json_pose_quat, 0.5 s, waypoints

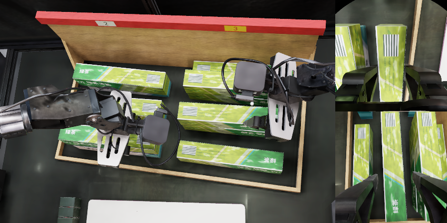R 208 -209 134, 4 61 -79, 100 -8 -1, 53. L 158 52 78, -2 0 -100, -100 9 2, 33. Camera -17 -214 850, 29 22 -93, 6 -98 -21
{"right": {"position": [0.208, -0.209, 0.134], "rotation": [0.224, -0.697, -0.640, -0.233], "gripper": 0.053}, "left": {"position": [0.158, 0.052, 0.078], "rotation": [0.006, 0.676, -0.737, -0.006], "gripper": 0.033}}

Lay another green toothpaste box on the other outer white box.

{"right": {"position": [0.207, -0.209, 0.134], "rotation": [0.224, -0.695, -0.642, -0.233]}, "left": {"position": [0.158, 0.050, 0.074], "rotation": [0.005, 0.672, -0.741, 0.006], "gripper": 0.053}}
